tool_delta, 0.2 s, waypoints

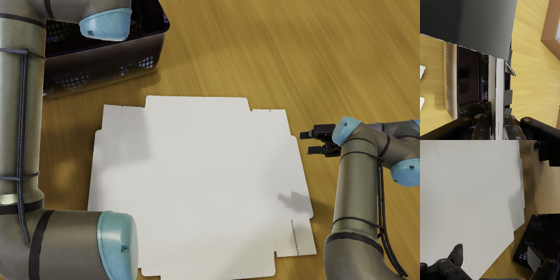R 429 844 440, -75 64 16, -63 -77 13, 85. L -170 537 657, -27 77 57, -33 -63 70, 9. Camera 1114, 15 88 45, 99 -16 0

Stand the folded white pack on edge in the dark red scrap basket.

R500500500500500500500 L499498512502500499492
